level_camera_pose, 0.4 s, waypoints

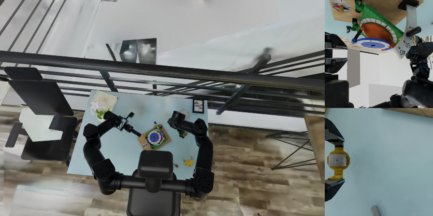R 225 1367 301, 33 92 -22, 53 2 85, 70. L -167 1246 258, 85 13 -50, 8 -99 -12, 18. Camera 1427, 2 93 37, 100 -2 0
R556842325533592478553502585070 L458812314585513450508401488018

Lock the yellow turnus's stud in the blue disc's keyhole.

R540821330511599494514504599030 L448811310577525442521403485019
